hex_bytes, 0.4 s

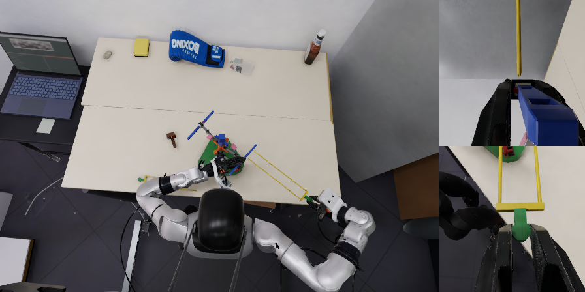R 321 855 108, -55 71 44, 64 2 77, 14. L 93 861 251, 95 0 31, 0 100 0, 18. Camera 1079, 1 94 33, 100 -1 0

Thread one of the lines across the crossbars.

81388D80A8088037F8FFF800800800800800800FFF
